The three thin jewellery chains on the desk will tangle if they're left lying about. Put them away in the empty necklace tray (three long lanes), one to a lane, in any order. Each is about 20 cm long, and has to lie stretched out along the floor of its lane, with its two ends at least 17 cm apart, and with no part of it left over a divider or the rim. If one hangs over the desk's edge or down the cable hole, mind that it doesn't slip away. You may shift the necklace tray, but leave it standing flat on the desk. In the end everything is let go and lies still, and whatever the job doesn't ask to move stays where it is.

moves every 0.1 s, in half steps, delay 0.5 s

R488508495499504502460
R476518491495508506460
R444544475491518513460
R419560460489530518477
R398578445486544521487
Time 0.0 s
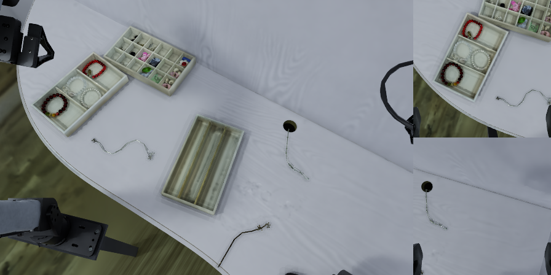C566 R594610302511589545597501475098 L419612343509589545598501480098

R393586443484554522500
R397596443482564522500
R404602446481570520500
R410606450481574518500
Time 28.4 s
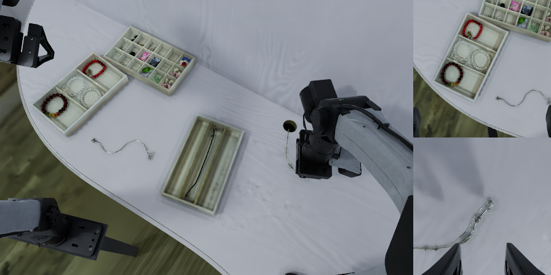C566 R560675305502600496481496402036 L419612343509589545598501480098

R497488497505506503500
R496488495505504503500
R496490495
R497494497
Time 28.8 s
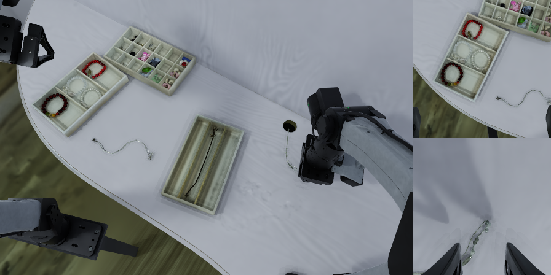C566 R562678305501600497473498404036 L419612343509589545598501480098

hold
hold
hold
R503510497498504499500
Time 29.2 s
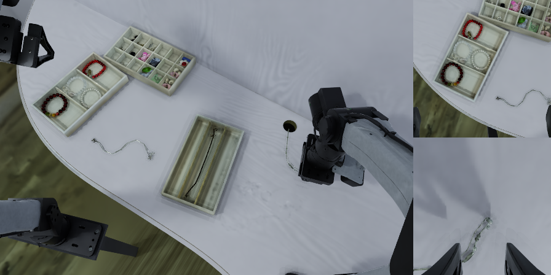C566 R562677305500600499472499404036 L419612343509589545598501480098

R505520496498506499500
R510528497498512499500
R514534498500516500500
R513534502500516500500
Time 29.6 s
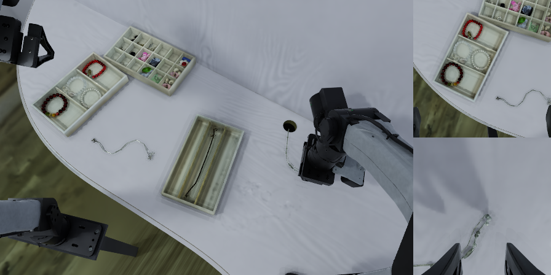C566 R562677305499600500471500404036 L419612343509589545598501480098

R511532503500514500500
R506528506498508501500
R504526505
R503524503
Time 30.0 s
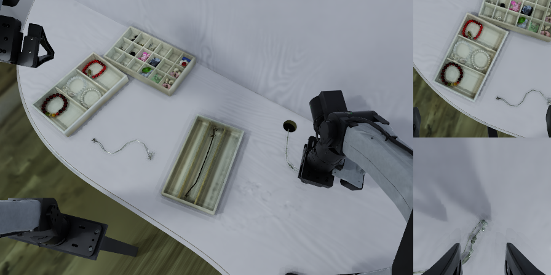C566 R562679304499600500468500405036 L419612343509589545598501480098

R502524501
R502520499
R502516499
R502514499
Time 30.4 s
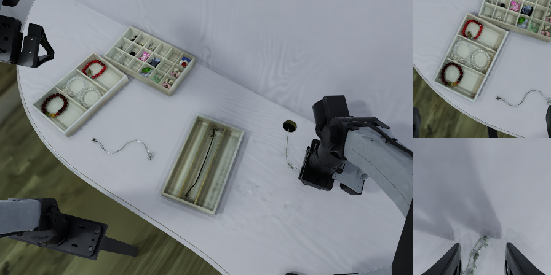C566 R564682304499600501462500408036 L419612343509589545598501480098

R502512499
R501512498
R501512498
R501510498
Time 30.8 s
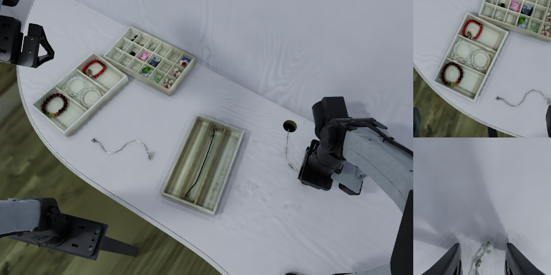C566 R564683304499600501461500408036 L419612343509589545598501480098

R502506499
R502506499
R502506499499500498464
R502506499499500498464
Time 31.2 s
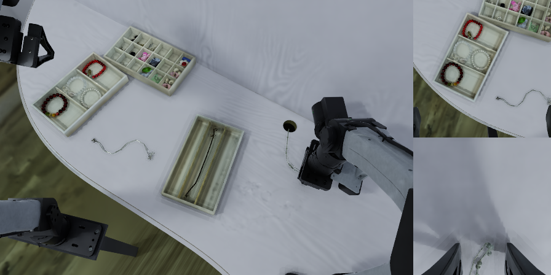C566 R564684304499600500461500408036 L419612343509589545598501480098

R501506496498500499486
R501506498498500499493
R501506498498500499493
R501506498498500499493
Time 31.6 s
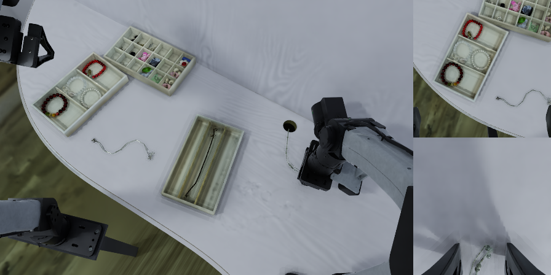C566 R564684304499600500461500408025 L419612343509589545598501480098

R501506498
R501506496
R501506498
R501506498
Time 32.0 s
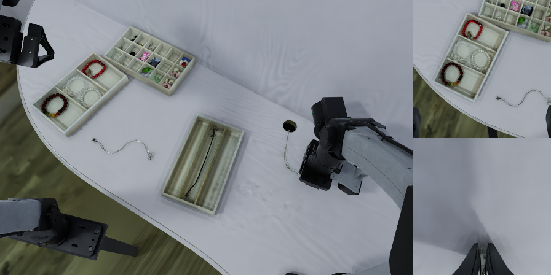C566 R564684304499600501461500408008 L419612343509589545598501480098

R501506498
R501506498
R501506498
R501506498
R500488500
R497472505
R493430517501486498493
R488394529505472496493
R480362537509456495493
R472344532509444495493
R463348517506442494493
R461360503503444491493
R456386480501450489493
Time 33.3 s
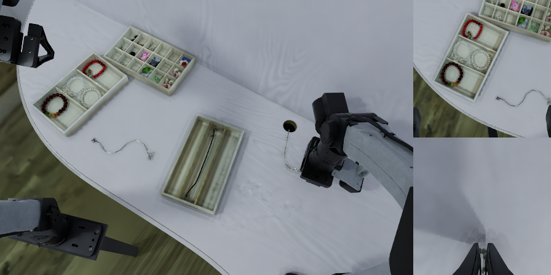C566 R564680306499600500462500408008 L419612343509589545598501480098

R454404466499454490493
R447424441501456489493
R438432427505456490493
R425444404509450489493
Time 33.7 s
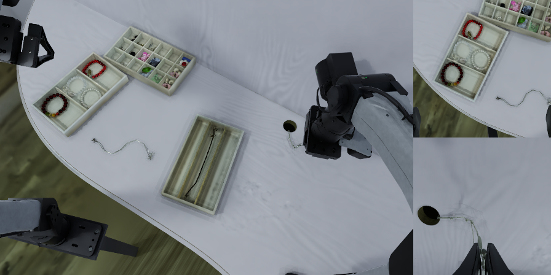C566 R559659316498600508482508402008 L419612343509589545598501480098

R418460387511446488493
R414480376510446486493
R413488378512448486493
R408488390515452487493
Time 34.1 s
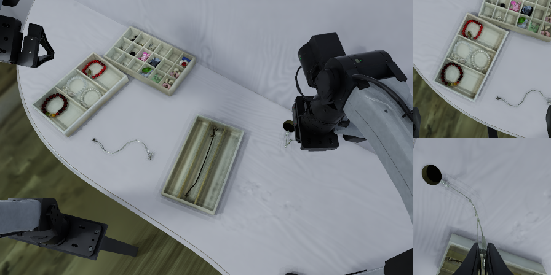C566 R550647313499600508504508400008 L419612343509589545598501480098

R405488401517454487493
R404488425517460488493
R403488444517464488493
R390488481517466488493
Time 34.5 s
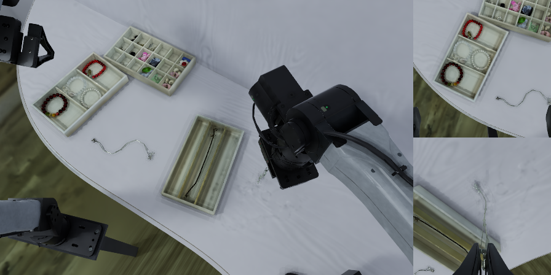C566 R533643295500599511535510407008 L419612343509589545598501480098

R376484504517462488493
R370484527517460488493
R373484536517456487493
R391484541514454485493
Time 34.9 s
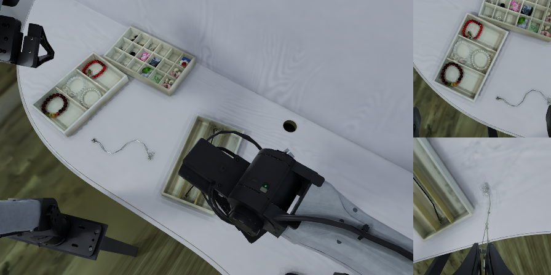C566 R515643277502599516562511422008 L419612343509589545598501480098

R408484542514454485493
R443484547512458484493
R465482550510462484493
R493484552510468484494
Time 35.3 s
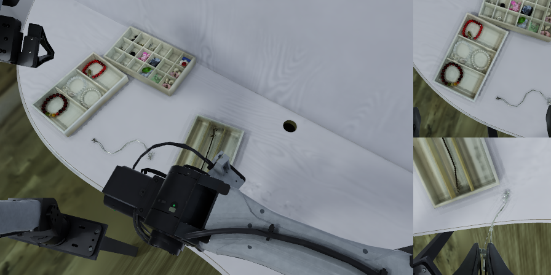C566 R494643277504598521576511436007 L419612343509589545598501480098

R509484558509472487494
R521486550507480488494
R518486538508484491494
R509488522506486494494
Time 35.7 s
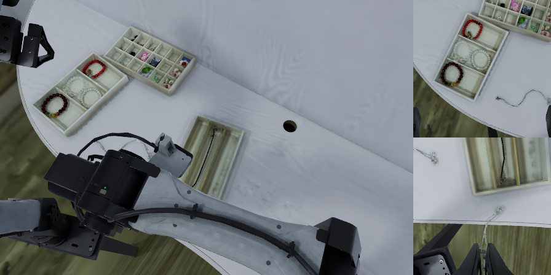C566 R477644284503597526587510451007 L419612343509589545598501480098

R503490510507490496494
R502490508506492498494
R502490508506494498494
R502490508506494498494
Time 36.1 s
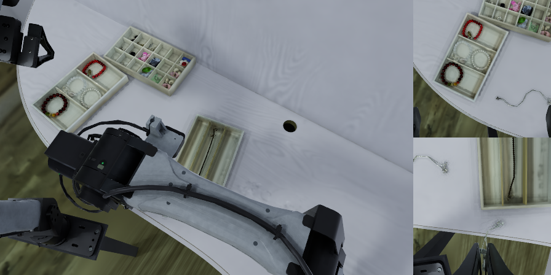C566 R477643291505596527591507460007 L419612343509589545598501480098

R502490508506494498494
R500490508506496498494
R500490506
R499490504
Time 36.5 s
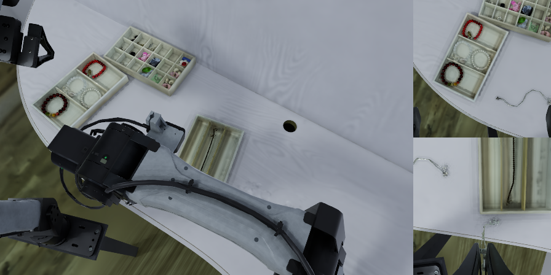C566 R478643292505596528593506462007 L419612343509589545598501480098

R499492502
R498494501
hold
hold
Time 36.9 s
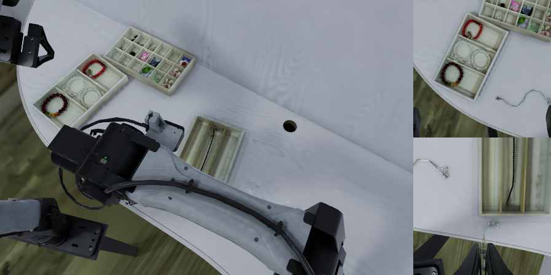C566 R478643293506596529593505465007 L419612343509589545598501480098

hold
hold
hold
hold
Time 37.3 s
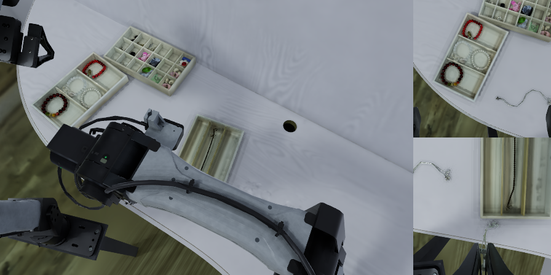C566 R478642294506595530594506465007 L419612343509589545598501480098

hold
R504502507
R507506517
R519518542496500501494
R530528564492500500494
R539546586490500501494
R537556595486498502494
R533574596484494503494
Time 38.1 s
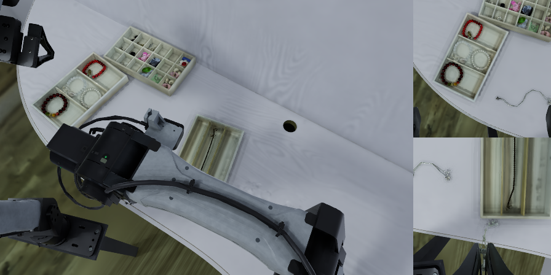C566 R478642294506595530594506465007 L419612343509589545598501480098

R527586596484492503494
R523594589484490503494
R520598586484490503494
R515596577484490503494
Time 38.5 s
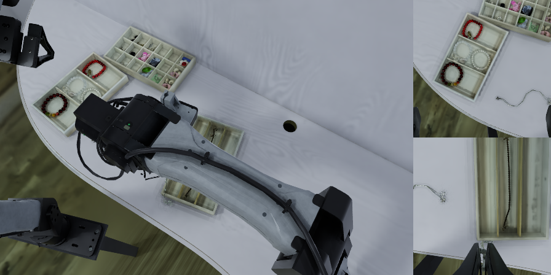C566 R484644305507596528592505461007 L419612343509589545598501480098

R511592572487492504494
R504580561490492507494
R502572554492494509494
R498564542494494508494
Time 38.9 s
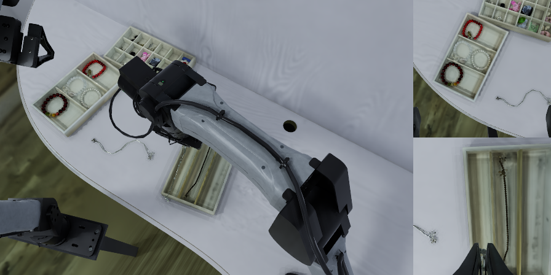C566 R492655322509597522592501460007 L419612343509589545598501480098

R495562537496494507494
R493556525496496507494
R492550521498496507494
R490540516498498507494
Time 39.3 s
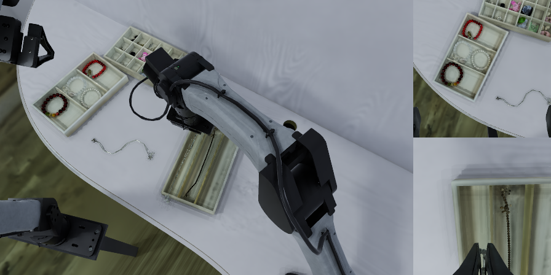C566 R497669333510598515592497461007 L419612343509589545598501480098

R493534511498498507494
R493530504497498505494
R494526500497498505494
R497526497495498504494
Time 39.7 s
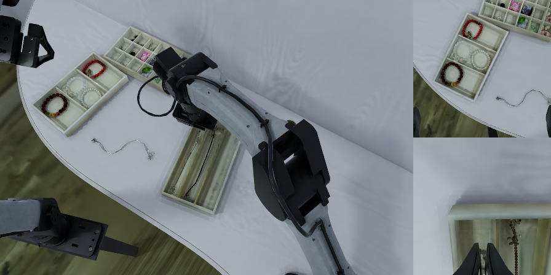C566 R499676338509599514592497462007 L419612343509589545598501480098

R496526495494498502494
R497522497495498504494
R499522496
R501518496
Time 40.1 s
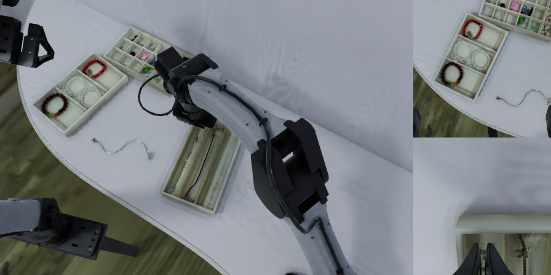C566 R498678340507599515593499463007 L419612343509589545598501480098

R499510498
hold
hold
hold
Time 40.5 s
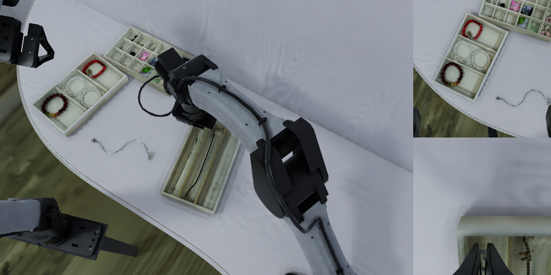C566 R498679340506599515593499463007 L419612343509589545598501480098

hold
hold
R501498504
R502498506
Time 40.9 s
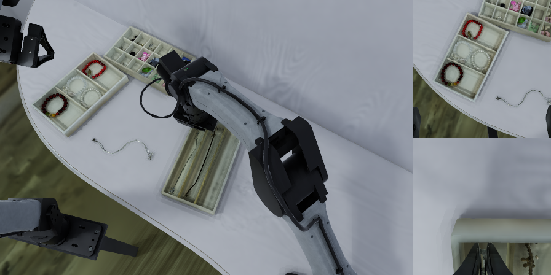C566 R498682339506599513593499463007 L419612343509589545598501480098

R502498508
R503498510
R502496508500502500514
R502494506500502500508
R501494502500500500506
R501496502
R501496502
R500496500
hold
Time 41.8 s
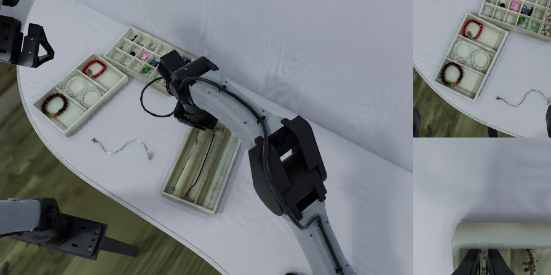C566 R498682340506599513593499463013 L419612343509589545598501480098

R502484499
R502472499
R509434495 L501510498498494499460
R517404488 L504518493494490495460
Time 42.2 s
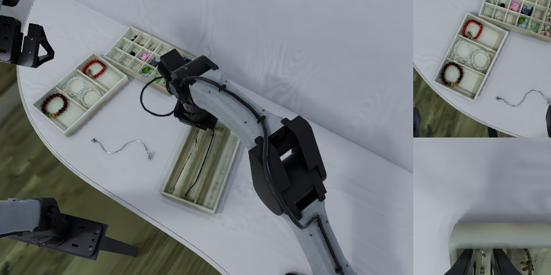C566 R498682340506599513593500463015 L419612343509589545598501480098

R547378469501500498500 L508546485488476489460
R571358453506498498500 L512564478483462486477
R599354434510498497540 L516588470478444482487
R613354432516496497540 L516600470475430480500
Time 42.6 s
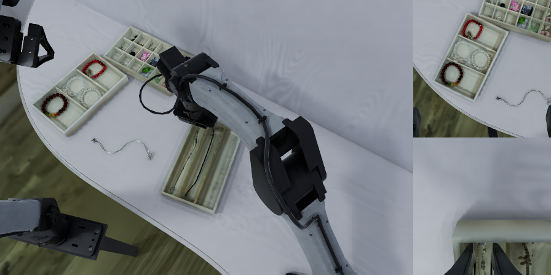C566 R498679341505599513593500463015 L419612343509589545598501480089

R621378430520496496540 L514612471473420481500
R625402431521494494540 L513616473473414481500
R627422430521492494535 L510616478474408485500
R626430434523492493515 L509616481476406489500
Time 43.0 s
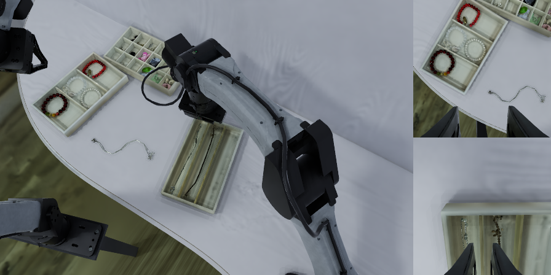C566 R504666337507599512593498463024 L421621340509592538599494491038

R627436436525492494500 L510618484477406492500
R628440434525490494500 L509624487475406495500
R628448432523490493500 L505620490477410499500
R626454433521490494500 L504608493480416502500
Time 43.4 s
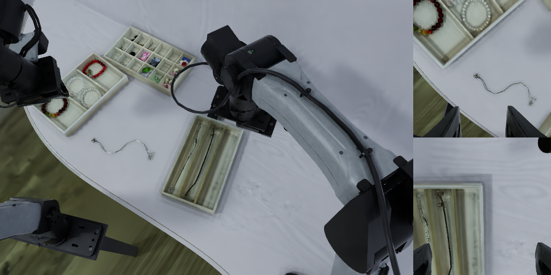C566 R524648324508598516593498464089 L424641333507597522595487527037

R607466440515490493500 L501588496485430505500
R591476447511490495500 L499574496487440506500
R557488462505488496500 L497552497494460506500
R535496471502488499500 L496538495495476506500
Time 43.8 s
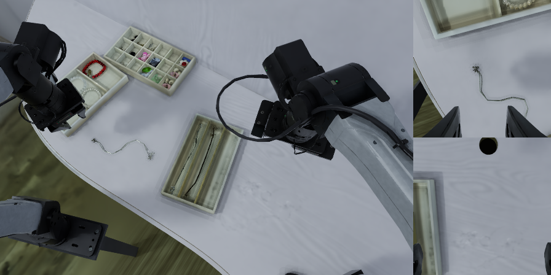C566 R545640311510597524594499465098 L426660329504599509575491566037

R511498482502488499500 L496522493497488505500
R501498489504490501500 L493514492495494506500
R496498493504494501500 L492512488494496506500
R496496495505496503500 L493510483492498507500
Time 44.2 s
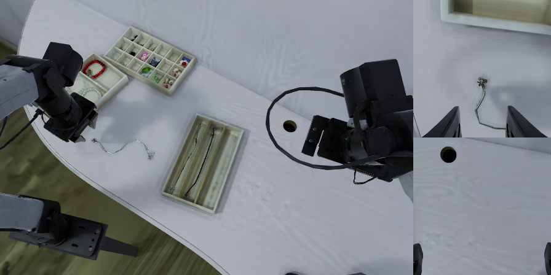C566 R564634302512594531593500464098 L427674329502600501549498587037

R496496495507498502500 L492510481492498507500
R497496497507498502500 L492508481492498507500
R498496499506498500500 L492508481492498507500
R499496502 L493506483493500504500
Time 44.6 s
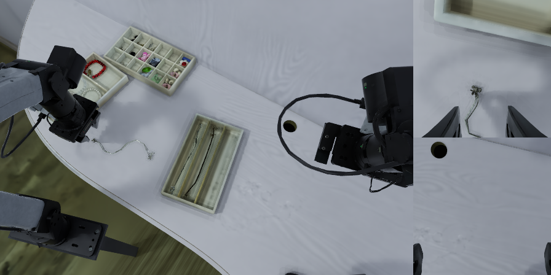C566 R568634300512595530595498468098 L428677330502600503543496590037

R499498504 L494504487494500502500
R499500504 L497502490
L499500496
hold
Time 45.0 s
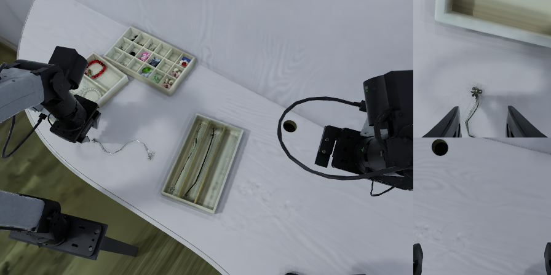C566 R567634299511595530595499469098 L427678330501600502542497591037

hold
hold
hold
L502510501
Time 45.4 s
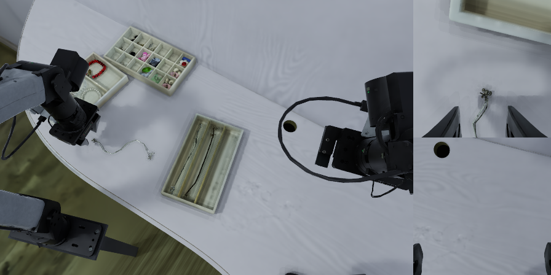C566 R567633299511594532595499469098 L427678328500600500542500591037

L504518501
L507528502
L509530508
L512526511
L513522515508500498500
L511518515508498498500
L508514514506498498500
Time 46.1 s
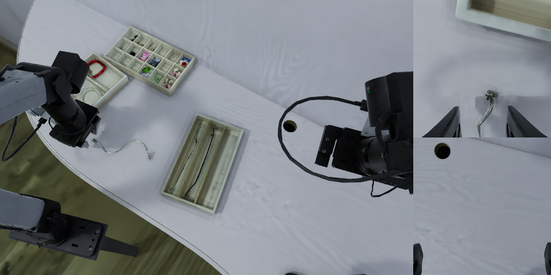C566 R567633299511594532595500469098 L426680326499600498542503591037

L506512513506498498500
L506514513
L506514513
L506514513
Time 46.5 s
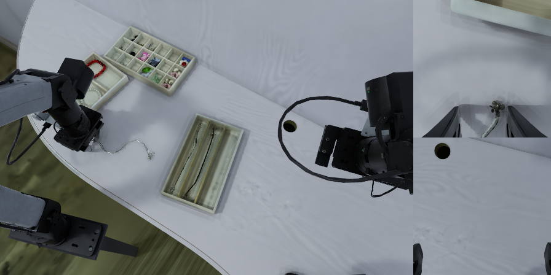C566 R567633299511594532595500469098 L427684326499600497543503590037

L506514513
L505514511
L505514511
L505514511
L505514511
L505514511
L505510511506500498489
L505506511506500498489
L505506509504500499469
L501506504502498499474
L502506499500498500491
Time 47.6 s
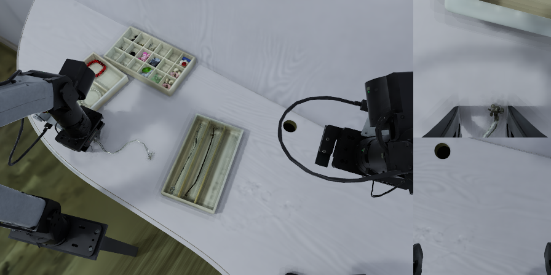C566 R567633299511594532595500469098 L427685326499600497542503591037

L502506499498498501491
L502506499500498500491
L500486492
L499466484500500500491
